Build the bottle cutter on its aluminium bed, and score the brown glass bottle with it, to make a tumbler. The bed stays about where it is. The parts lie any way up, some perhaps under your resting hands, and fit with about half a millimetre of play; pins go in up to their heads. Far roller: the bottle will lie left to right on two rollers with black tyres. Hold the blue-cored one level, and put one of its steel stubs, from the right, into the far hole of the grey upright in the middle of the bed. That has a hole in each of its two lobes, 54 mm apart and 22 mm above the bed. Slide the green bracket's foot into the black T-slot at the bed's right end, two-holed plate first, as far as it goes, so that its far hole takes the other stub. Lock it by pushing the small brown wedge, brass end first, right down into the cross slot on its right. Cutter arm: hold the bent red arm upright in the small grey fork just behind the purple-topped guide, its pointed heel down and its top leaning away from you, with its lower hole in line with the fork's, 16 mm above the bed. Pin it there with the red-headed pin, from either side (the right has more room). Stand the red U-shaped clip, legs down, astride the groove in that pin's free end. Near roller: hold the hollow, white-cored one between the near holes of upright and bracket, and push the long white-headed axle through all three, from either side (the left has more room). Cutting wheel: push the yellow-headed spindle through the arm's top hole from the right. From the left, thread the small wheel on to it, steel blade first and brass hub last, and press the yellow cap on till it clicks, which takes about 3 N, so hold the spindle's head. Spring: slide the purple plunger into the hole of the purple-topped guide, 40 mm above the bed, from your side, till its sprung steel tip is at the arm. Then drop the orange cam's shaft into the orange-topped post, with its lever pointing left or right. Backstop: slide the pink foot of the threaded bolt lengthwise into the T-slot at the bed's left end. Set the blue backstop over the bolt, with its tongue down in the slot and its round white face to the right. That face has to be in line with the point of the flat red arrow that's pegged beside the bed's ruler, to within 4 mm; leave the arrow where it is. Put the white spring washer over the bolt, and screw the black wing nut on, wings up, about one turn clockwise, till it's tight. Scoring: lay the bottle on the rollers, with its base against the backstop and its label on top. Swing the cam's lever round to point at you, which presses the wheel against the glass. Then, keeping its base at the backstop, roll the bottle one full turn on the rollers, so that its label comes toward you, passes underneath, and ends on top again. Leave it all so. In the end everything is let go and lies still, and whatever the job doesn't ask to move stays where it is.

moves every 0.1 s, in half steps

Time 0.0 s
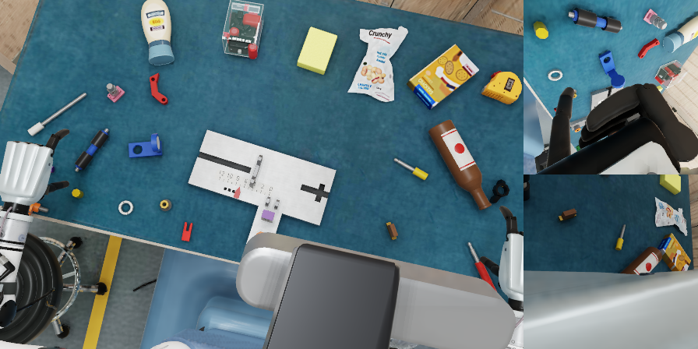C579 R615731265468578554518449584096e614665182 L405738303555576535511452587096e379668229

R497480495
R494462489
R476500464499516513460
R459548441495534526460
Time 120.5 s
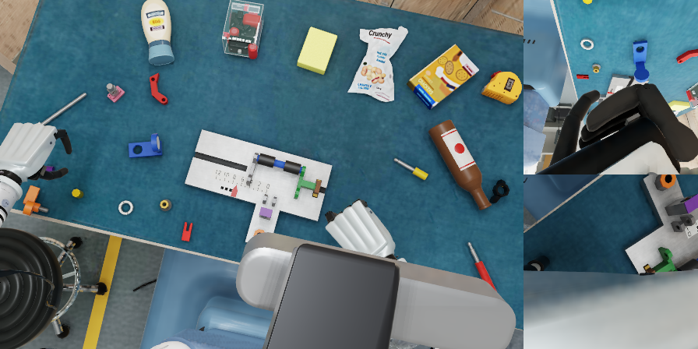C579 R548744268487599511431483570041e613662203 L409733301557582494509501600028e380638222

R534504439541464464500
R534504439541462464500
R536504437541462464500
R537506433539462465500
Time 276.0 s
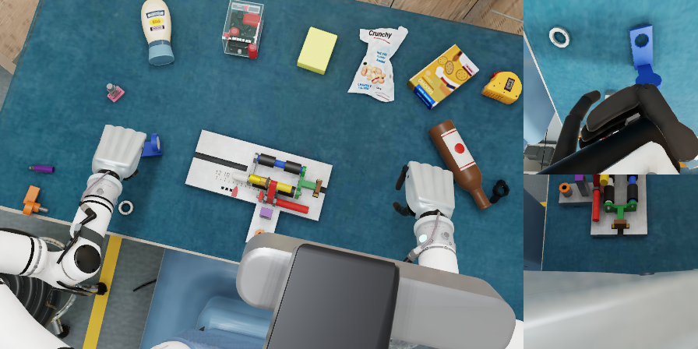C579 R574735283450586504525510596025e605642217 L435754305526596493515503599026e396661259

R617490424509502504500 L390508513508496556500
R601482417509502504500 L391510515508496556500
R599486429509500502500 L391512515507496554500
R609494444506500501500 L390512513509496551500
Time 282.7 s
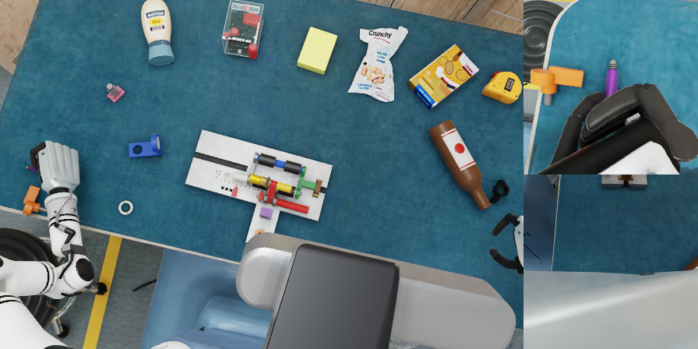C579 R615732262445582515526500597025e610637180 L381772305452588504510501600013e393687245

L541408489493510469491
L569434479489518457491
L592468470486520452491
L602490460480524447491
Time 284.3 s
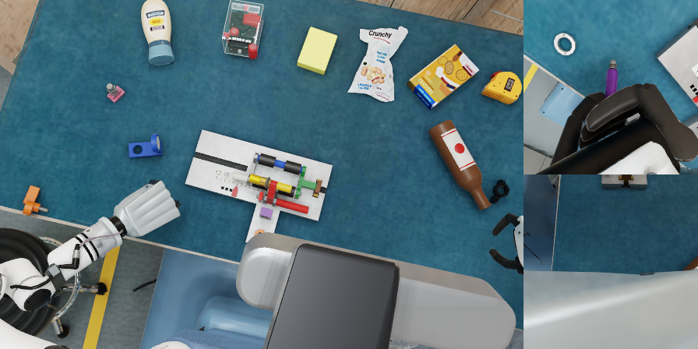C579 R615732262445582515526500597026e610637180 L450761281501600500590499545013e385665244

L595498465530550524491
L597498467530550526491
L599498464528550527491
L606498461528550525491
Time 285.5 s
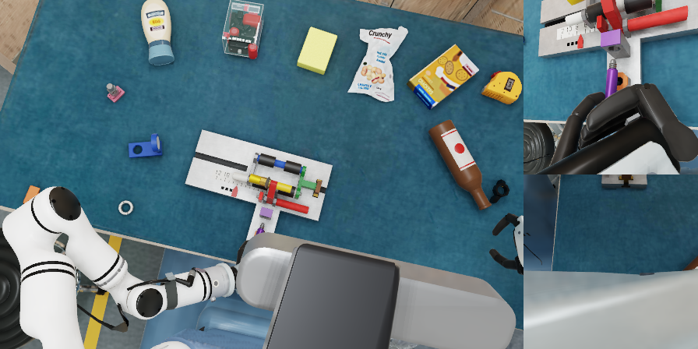C579 R615732262445582515526500597026e610637180 L502765263482580557589538476013e423684269

L507508515
L505498513
L502498510
L501498504
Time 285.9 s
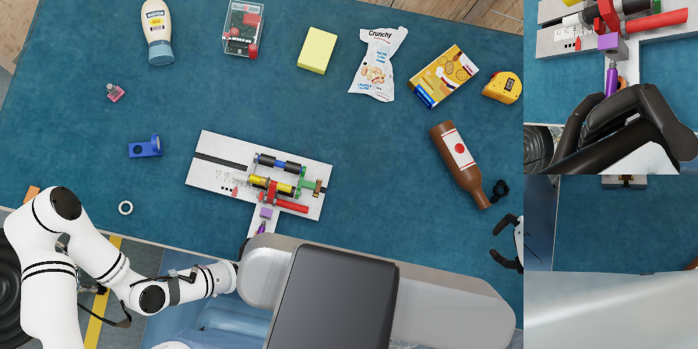C579 R615732262445582515526500597026e610637180 L502766265482580557589538476013e424684269

L501498504
L501498504
L501498504
L501498504
L501498504
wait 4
L502500502500496500491
L503498503500490500491
L505498503500492500491
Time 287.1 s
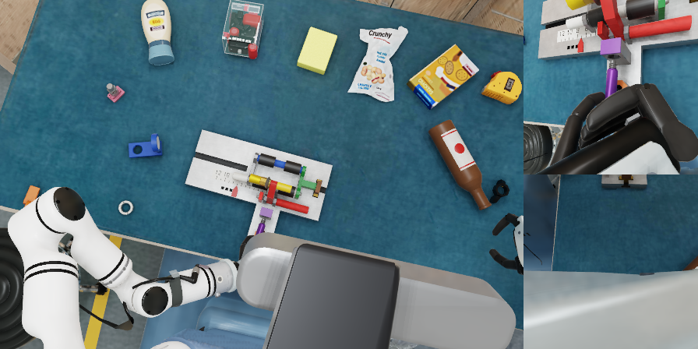C579 R615732262445582515526500597026e610637180 L503765266479580557590538480013e425684269

L505500503
L504502507
L502502508
L502500510
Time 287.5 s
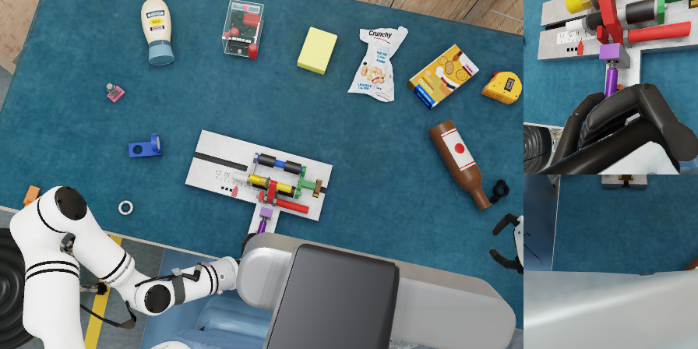C579 R615732262445582515526500597026e610637180 L504765267479580556591538480013e426684269

L502500508
L502502510
L502502508
L502500510
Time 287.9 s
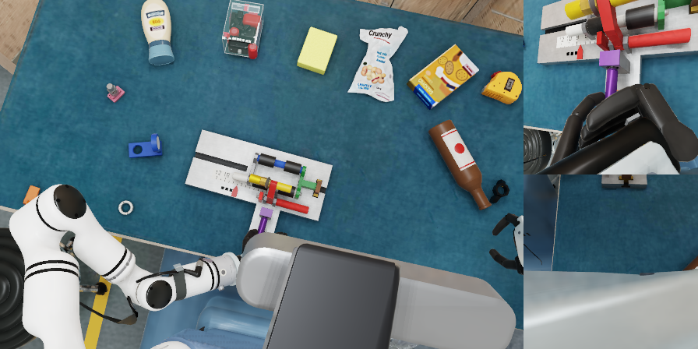C579 R615732262445582515526500597026e610637180 L504765269479580556591538480013e426683270

L504500507
L502502510
L502502508
L500500500
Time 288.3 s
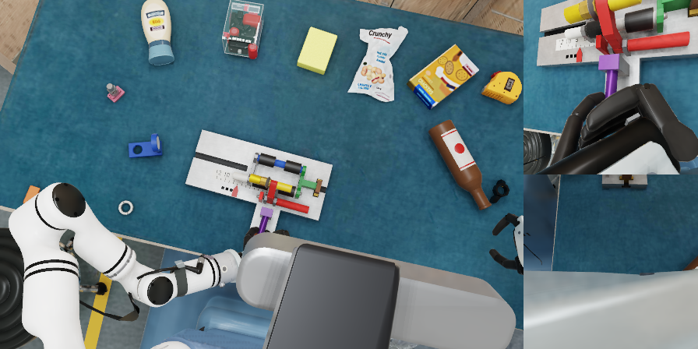C579 R615732262445582515526500597026e610637180 L505765270479580556590537480013e426682270

L500500500
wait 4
L500504500
L500502500
L498502498
hold
hold
L500502502
L501504504
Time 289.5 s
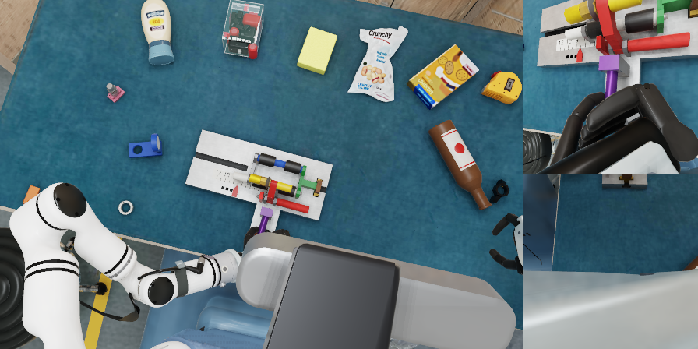C579 R615732262445582515526500597026e610637180 L505765270479580556590538480013e426682270

L500500500
hold
hold
hold
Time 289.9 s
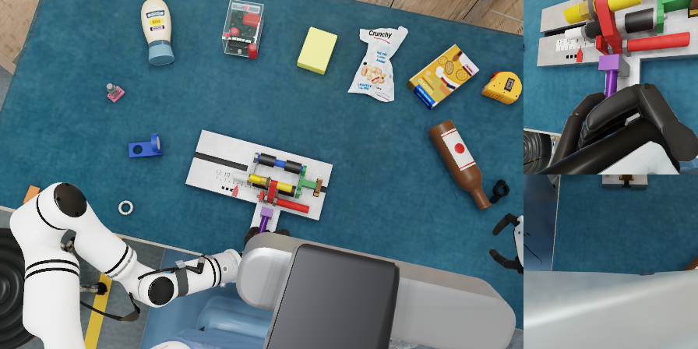C579 R615732262445582515526500597026e610637180 L505765270479580556590538480013e426682270

L500498500
hold
L501498504
L502498508
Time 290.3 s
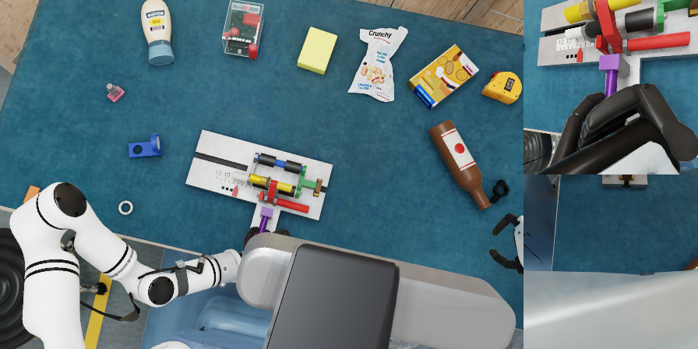C579 R615732262445582515526500597026e610637180 L505765270479580556590538480013e426682270

L503498512
L503498514
L500500500500500500491
L500500500
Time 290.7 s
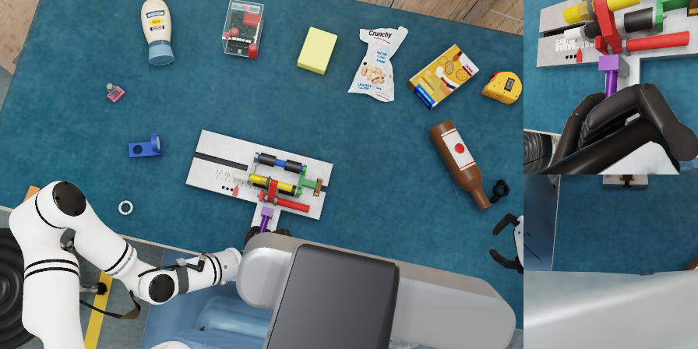C579 R615732262445582515526500597026e610637180 L505765271479581556590538479013e426681271

hold
hold
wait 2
L498500502502498500491
L499500504
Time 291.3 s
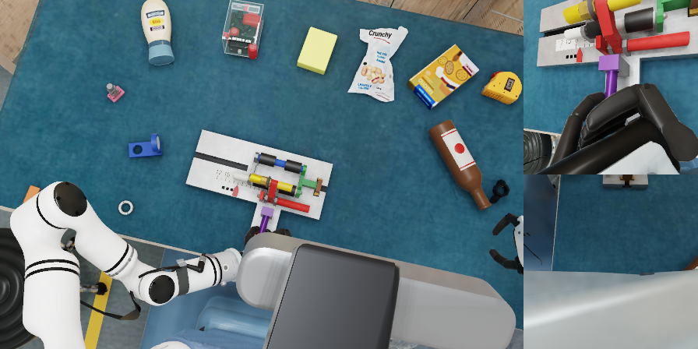C579 R615732262445582515526500597026e610637180 L505765271479580556590538480013e427681271

L499500506
L500500508
L500500510
L500500500
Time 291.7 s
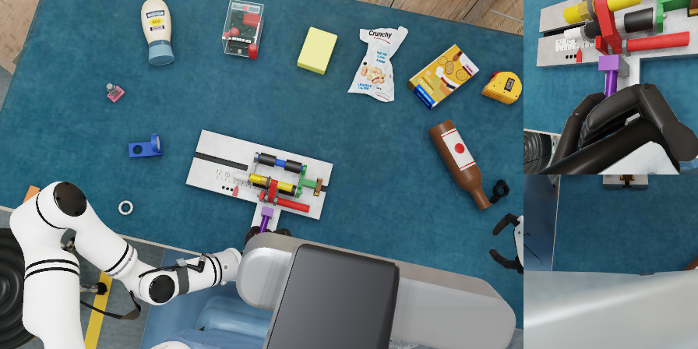C579 R615732262445582515526500597026e610637180 L505765271479580556590538480013e427681271

hold
hold
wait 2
L500502500
L502504500
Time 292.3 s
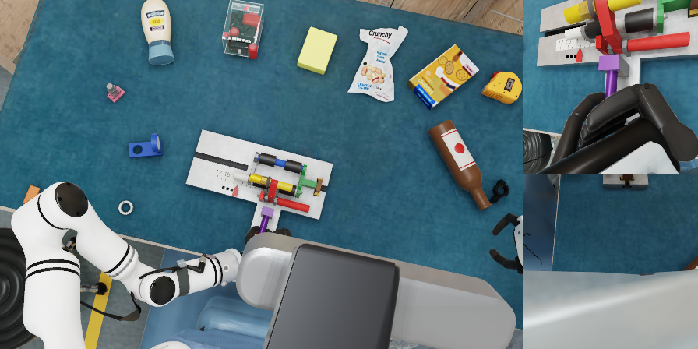C579 R615732262445582515526500597026e610637180 L505765271479580556591538481013e427682271

L502504500
L502504500
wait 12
L498498500
L496494501
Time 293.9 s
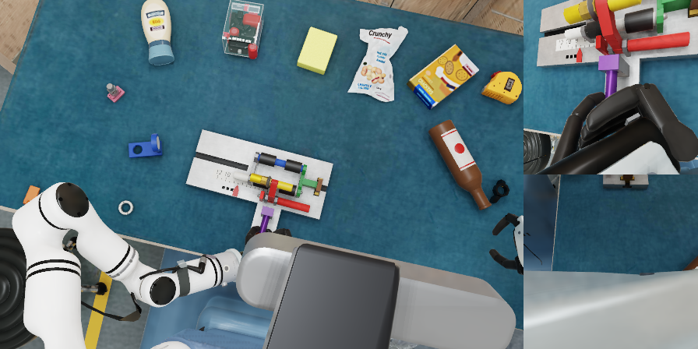C579 R615732262445582515526500597026e610637180 L505765271479580556591538480013e427682270

L498496500
L499498504
L499498504
L499498504
L499498504
L499498504
L499500504
L501500504
L501500504
L501500504
L501500504
L501500504
L501498504
L501498504
L500500498
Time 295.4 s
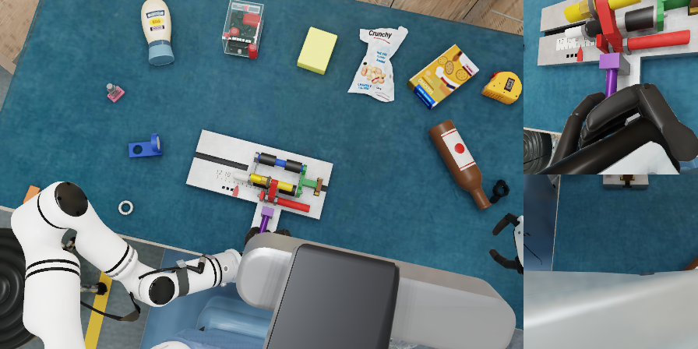C579 R615732262445582515526500597026e610637180 L505765270479580556590538480013e426682270

L501502494
L501502494499500494491
L499500494495500487491
L499500494494502481491
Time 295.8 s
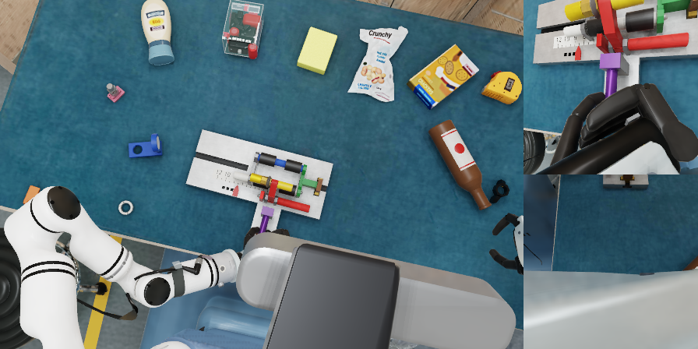C579 R615732262445582515526500597026e610637180 L505765270484582554593531481013e422684268

L499502496493502479491
L499502496493502477491
L501500496493502475491
L499500496495502477491
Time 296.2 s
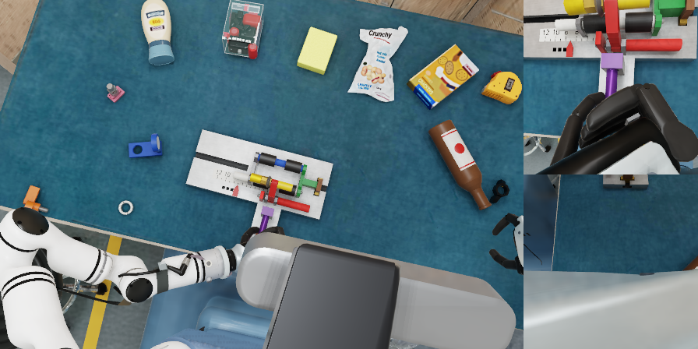C579 R615732262445582515526500597026e610637180 L505765270498587549597513480013e410689260

L499500496497504478491
L501500496498504480491
L501500496501504484491
L501500496500502492491
